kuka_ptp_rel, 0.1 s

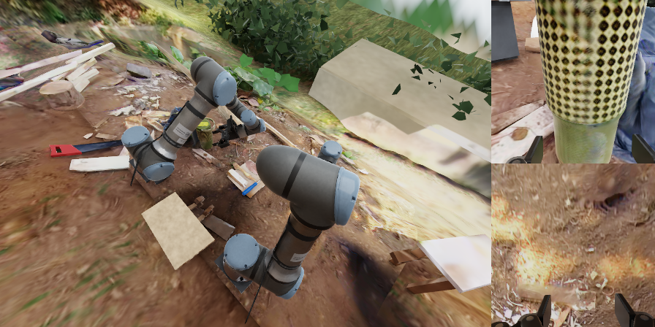R joints -72 -110 -124 -36 90 102, 491 -312 178, -1 0 -100, -100 -9 1, 66. L joints -95 -147 -96 -93 123 -168, 368 313 62, -72 61 -33, 64 77 2, 87. Camera -111 -463 1264, 36 37 -86, 72 -70 0

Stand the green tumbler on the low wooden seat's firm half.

R: GRIP(66.1)
L: PTP_REL {A1 0.32, A2 0.21, A3 -0.91, A4 0.77, A5 0.29, A6 0.16}
L: GRIP(87.4)
